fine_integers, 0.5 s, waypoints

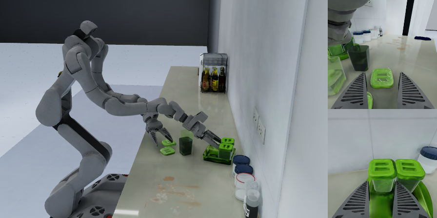R 780 -156 58, 83 -16 -54, -19 -98 0, 69. L 462 -136 45, 51 -76 -40, -83 -56 0, 91. Camera 643 -1827 873, -10 93 -34, 99 11 0
77979,-15561,5804,26720,-2583,14553,6858,46238,-13580,4539,20040,-10706,13149,9058

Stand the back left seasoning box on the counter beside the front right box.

79258,-16228,5004,26671,-2644,14538,6683,46273,-13495,4480,19958,-10604,13158,9328
